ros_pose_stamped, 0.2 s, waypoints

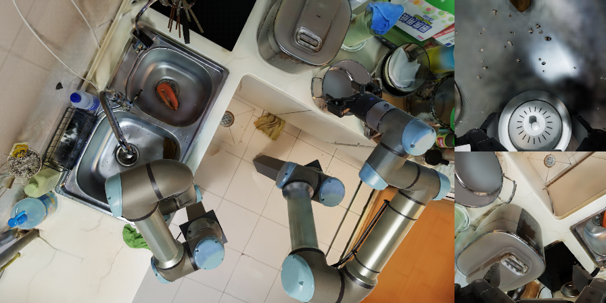R 374 -315 634, 50 -2 -87, -3 100 -4, 87. L 295 450 -5, -2 28 -96, -100 -9 0, 88. Camera 475 197 1552, -14 -13 -98, -40 -90 17
right_pose: {position: {x: 0.3742, y: -0.3152, z: 0.6345}, orientation: {x: -0.018, y: 0.966, z: -0.015, w: 0.256}}
right_gripper: {position: 0.0874}
left_pose: {position: {x: 0.2953, y: 0.4498, z: -0.0045}, orientation: {x: -0.731, y: 0.667, z: 0.104, w: 0.098}}
left_gripper: {position: 0.0876}

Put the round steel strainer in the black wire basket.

left_pose: {position: {x: 0.2955, y: 0.4485, z: -0.0031}, orientation: {x: -0.730, y: 0.668, z: 0.104, w: 0.098}}
left_gripper: {position: 0.0652}
